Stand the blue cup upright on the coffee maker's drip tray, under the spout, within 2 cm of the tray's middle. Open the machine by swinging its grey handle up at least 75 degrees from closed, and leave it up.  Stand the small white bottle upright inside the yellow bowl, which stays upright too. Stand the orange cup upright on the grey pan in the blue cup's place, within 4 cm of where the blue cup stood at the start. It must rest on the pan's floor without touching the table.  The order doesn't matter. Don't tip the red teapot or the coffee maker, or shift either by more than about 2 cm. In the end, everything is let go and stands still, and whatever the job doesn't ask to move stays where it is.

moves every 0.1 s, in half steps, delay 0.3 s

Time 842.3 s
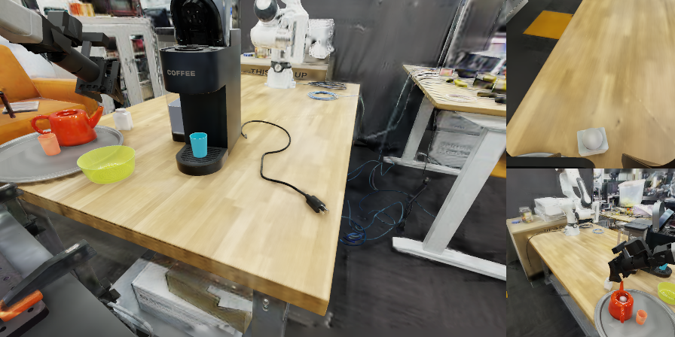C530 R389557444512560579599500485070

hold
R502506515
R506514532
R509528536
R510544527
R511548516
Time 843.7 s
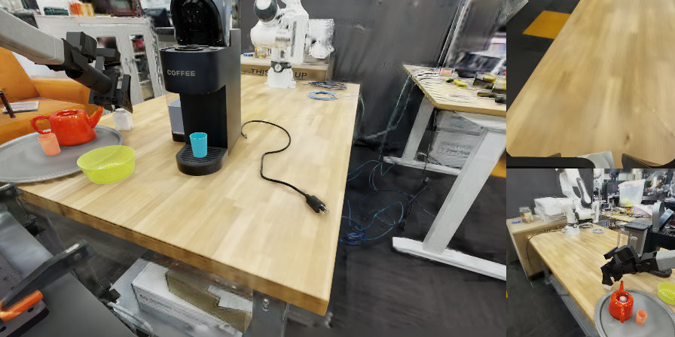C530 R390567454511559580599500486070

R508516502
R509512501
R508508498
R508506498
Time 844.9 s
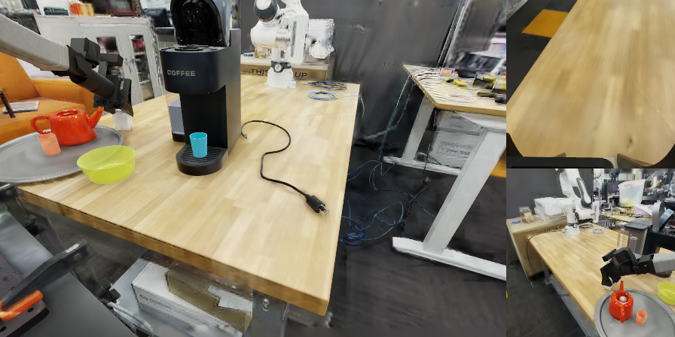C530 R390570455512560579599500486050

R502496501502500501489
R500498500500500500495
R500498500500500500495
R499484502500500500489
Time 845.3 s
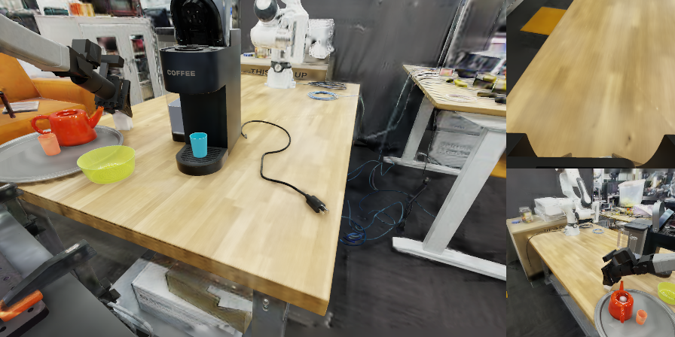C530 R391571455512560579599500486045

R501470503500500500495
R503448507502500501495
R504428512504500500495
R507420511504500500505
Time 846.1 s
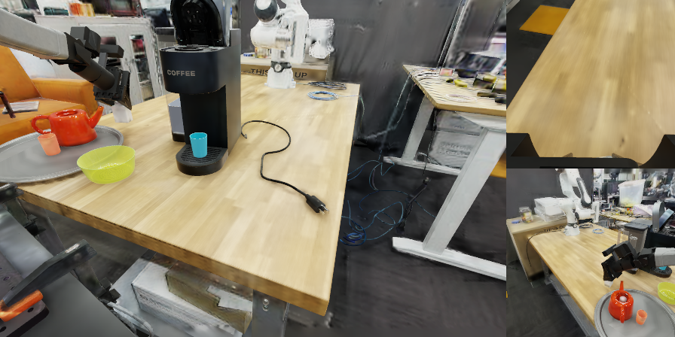C530 R392563455512562578599499485043

R498460503
R498460503
R498460503
R500460504
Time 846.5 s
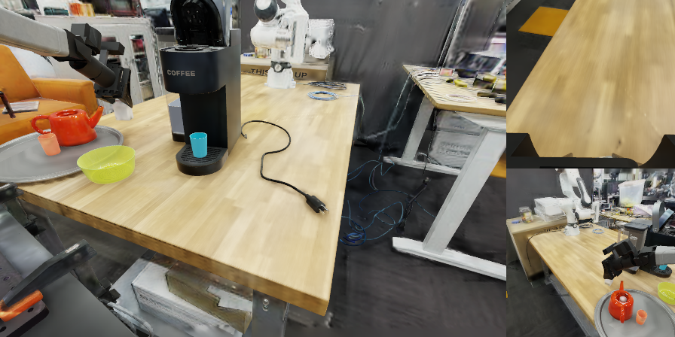C530 R393563455513562578599499485043

R500460504
R499460506506500501500
R499462506
R499468506
R501480503
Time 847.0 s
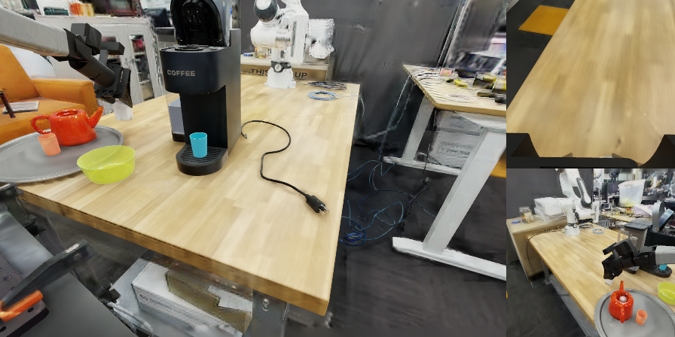C530 R393562455513562577599499485043

R500494500
R500508500
R501514498
R501512498
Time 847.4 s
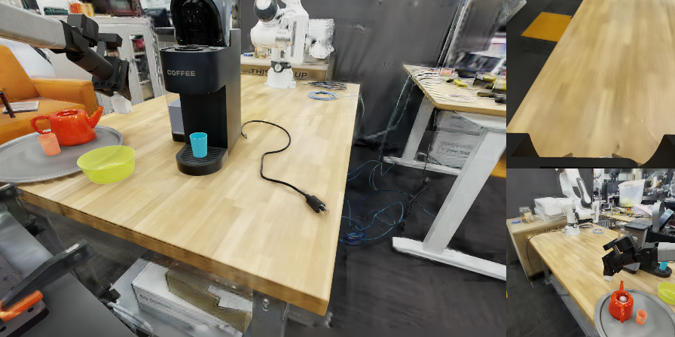C530 R393557456512560579599499485043

R501512498
R501512498
R498512499
R498512499
R500512500
R498512499
R519496484496500500500
R537480469491500499500
R553466450488500500500
R561446441491500499500
R560430440496498500500
R548434433497496498500
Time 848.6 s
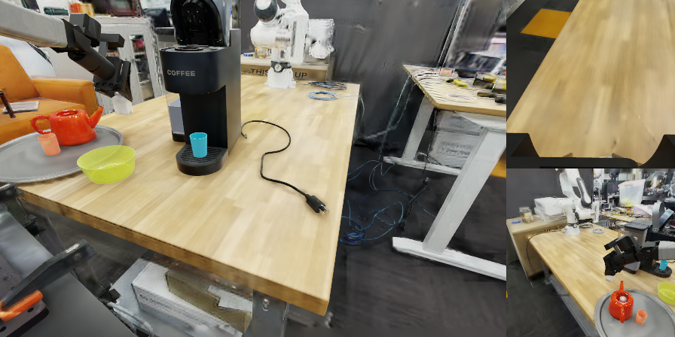C530 R397557452512564576599500484043

R537448427494496499500
R533464422494496499500
R519480446496494500500
R519486441497496498500
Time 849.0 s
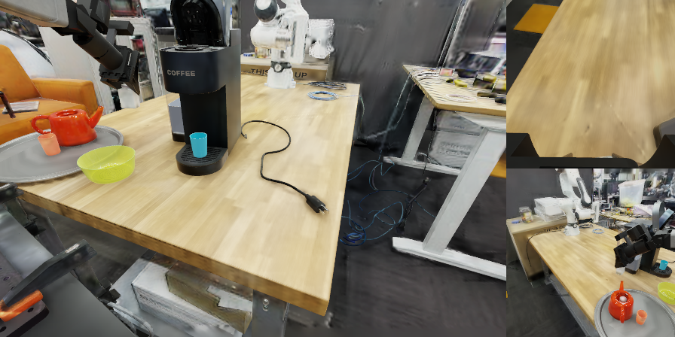C530 R407548444513565575598500482043

R517488429497496498500
R521486412495496497500
R517482438
R517484438
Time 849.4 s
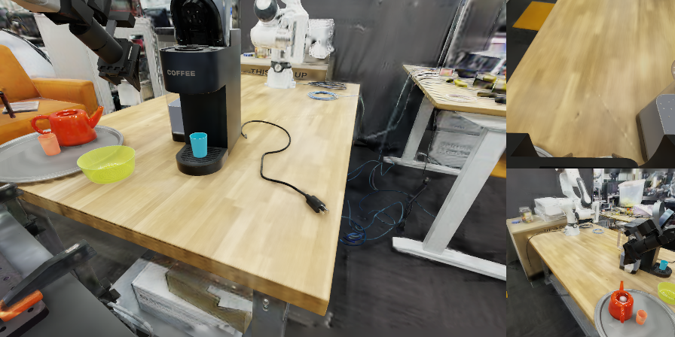C530 R411545433513567573598501482043

R511494427
R510506406498496499500
R509504431
R506506431
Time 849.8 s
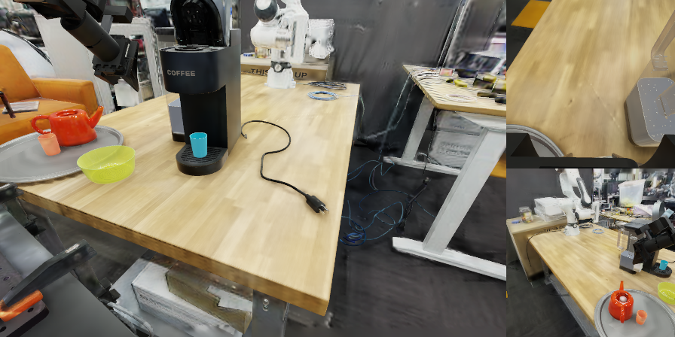C530 R415542424513567573598500482043

R501512426502496497500
R499520408502496497500
R503526406
R503530406502496497500
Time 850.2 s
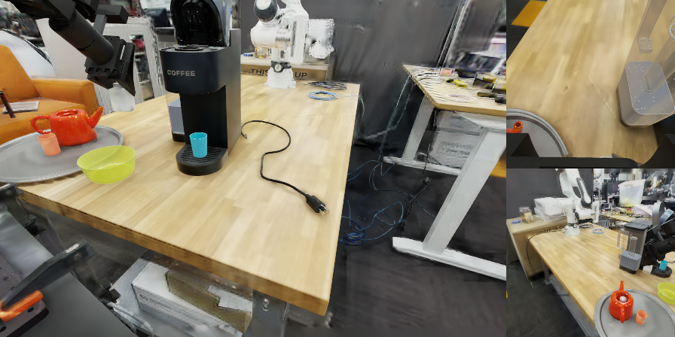C530 R416542411513565574598501482043

R499526432
R494532436499496497500
R494534440
R493542435499496497500
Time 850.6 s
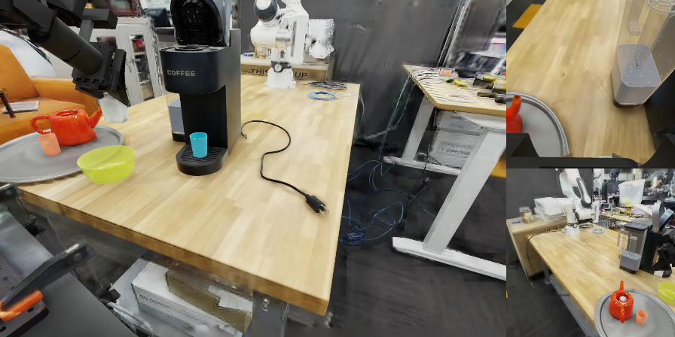C530 R418545400514563576598501481043

R495544439499498497500
R495544446
R493544449498496499500
R495544457
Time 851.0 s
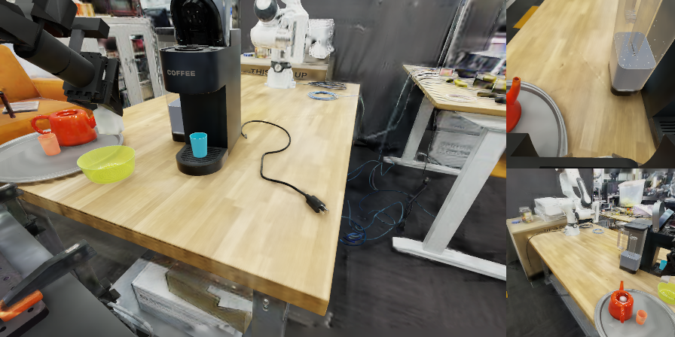C530 R417549392515561578598500481043

R494546459
R493548465498498499500
R494548468
R493550473
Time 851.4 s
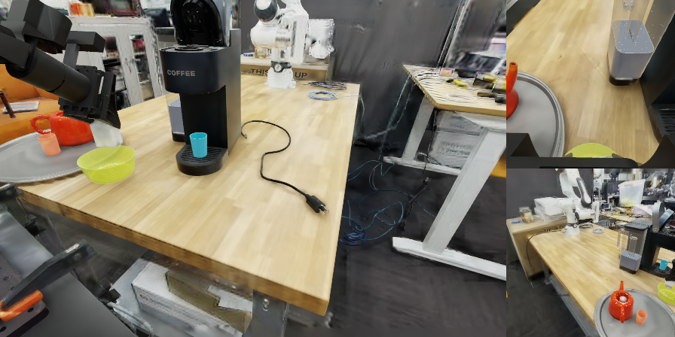C530 R417554386515559579598501481043

R495554474493498500500
R494558475490498501500
R492566474487498502500
R492566474487498502500
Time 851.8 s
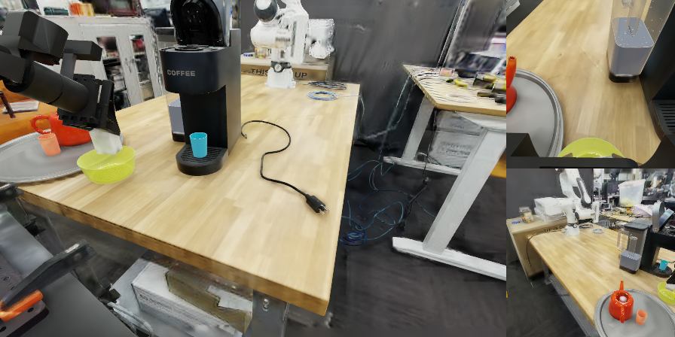C530 R417556385515555582598500481043

R492564474487498502500
R492554474487498502500
R492554474487498502500
R493552477490498501500
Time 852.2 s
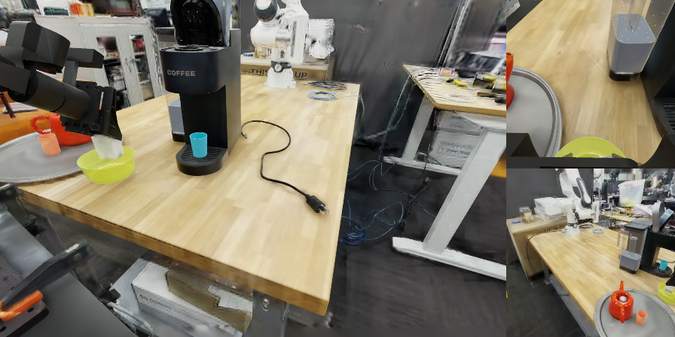C530 R418560385515555582598500481043

R493552477488498500500
R490556473487498502500
R492556474488498500500
R492554474488498500500
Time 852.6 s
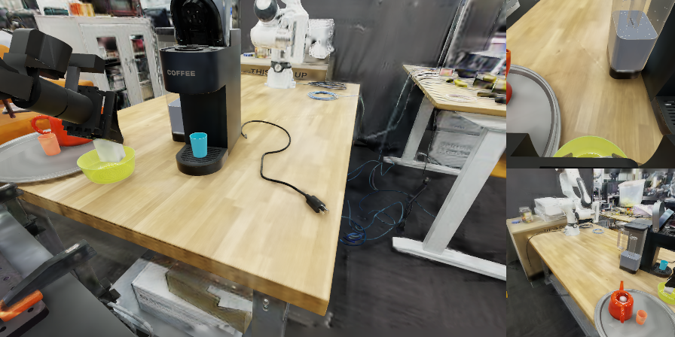C530 R418562385515555582598500481043

R492550472487498502500
R492542474487498502500
R491538476488498500500
R493536477490498501500
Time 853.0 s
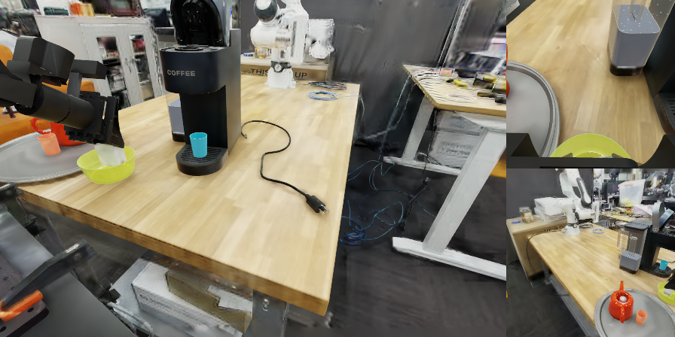C530 R418565385515556582598500481043

R493538477490498501516
R494532480490498501516
R496518488493498500510
R499506495
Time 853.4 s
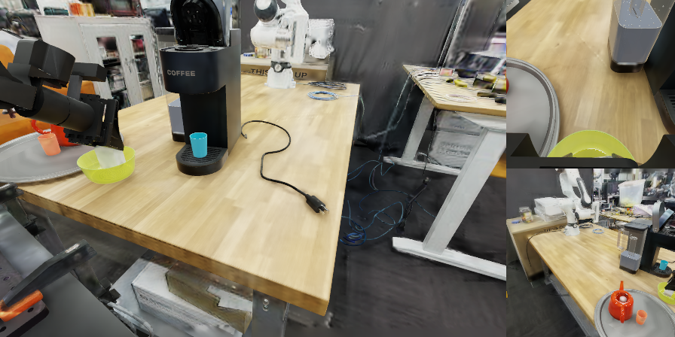C530 R417567384515557581598500482046

R498504496
R498504496
R498504496
hold
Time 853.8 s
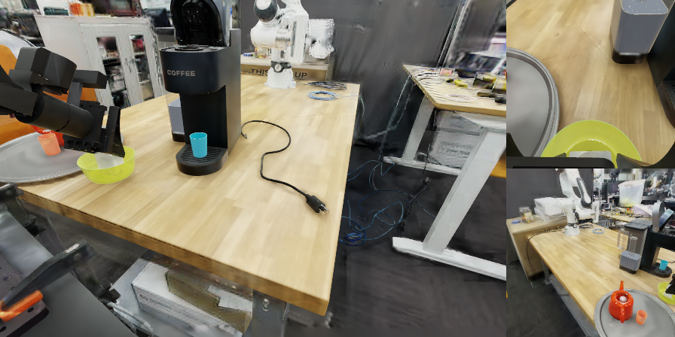C530 R417569382514559579598500482058

hold
hold
hold
R499482495
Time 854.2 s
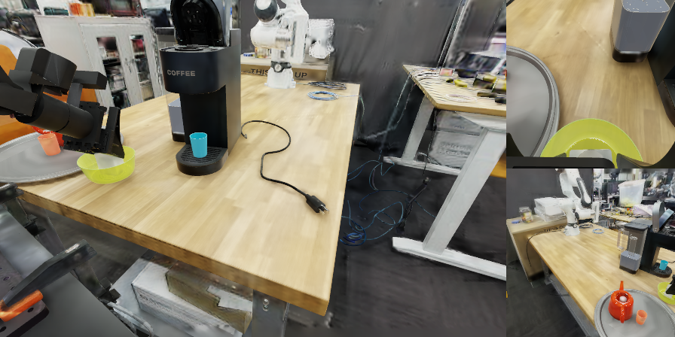C530 R417570382514560579598500483058

R498466487
R499430483
R501390487514500497500
R503374488518500494513
R504378486515500495513
R503396490512500496509
